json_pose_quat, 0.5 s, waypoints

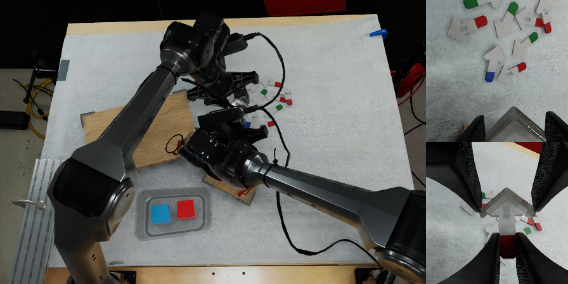R 341 8 121, 81 -28 -51, -1 -89 46, 12. L 387 10 130, -1 -47 -88, -1 -88 47, 44. Camera 18 48 837, 36 2 -93, -1 -100 -2
{"right": {"position": [0.341, 0.008, 0.121], "rotation": [0.215, 0.862, 0.103, 0.446], "gripper": 0.012}, "left": {"position": [0.387, 0.010, 0.130], "rotation": [0.244, 0.970, -0.004, -0.003], "gripper": 0.044}}

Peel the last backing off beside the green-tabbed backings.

{"right": {"position": [0.300, 0.004, 0.123], "rotation": [0.212, 0.863, 0.104, 0.447], "gripper": 0.000}, "left": {"position": [0.384, 0.009, 0.130], "rotation": [0.242, 0.970, -0.009, -0.005], "gripper": 0.000}}
